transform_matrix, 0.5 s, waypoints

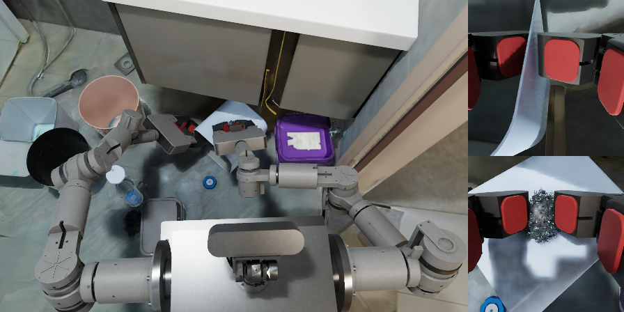R 593 15 223, 63 8 -77, 11 -99 -1, 5. L 645 153 77, 40 -52 -76, 80 60 1, 1. Camera -31 42 1570, 34 -2 -94, -4 -100 0
right matrix: 0.769 0.107 0.630 0.593 0.077 -0.994 0.075 0.015 0.634 -0.010 -0.773 0.223; gripper: 0.005
left matrix: -0.448 0.801 0.396 0.645 0.610 0.598 -0.520 0.153 -0.654 0.008 -0.757 0.077; gripper: 0.001

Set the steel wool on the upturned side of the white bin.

right matrix: 0.765 0.114 0.634 0.593 0.078 -0.993 0.084 0.016 0.639 -0.015 -0.769 0.222; gripper: 0.043
left matrix: -0.449 0.801 0.396 0.645 0.609 0.599 -0.520 0.153 -0.654 0.008 -0.756 0.077; gripper: 0.000
